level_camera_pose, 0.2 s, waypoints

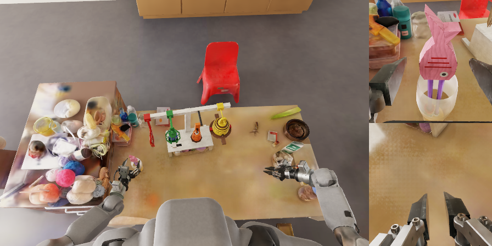R 450 1228 333, -62 71 33, 59 16 79, 21. L -317 1264 404, 15 38 91, 99 -1 -16, 74. Camera 1451, -1 89 46, 100 1 0
R612807333438571533559516579021 L421816351515538591599499484074

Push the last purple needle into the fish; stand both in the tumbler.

R613807333438571533559516579022 L420813345515538591599499484075
